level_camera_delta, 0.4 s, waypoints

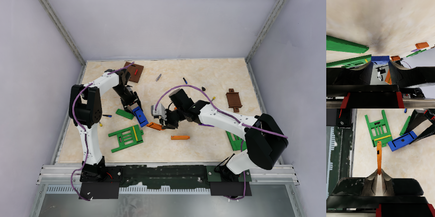R -23 749 312, -76 65 -6, -5 3 100, 10. L -166 812 432, 37 90 -21, 85 -25 46, 46. Camera 862, -2 88 48, 100 3 0

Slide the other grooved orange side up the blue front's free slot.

R551513524504500458490 L505499501502501500488
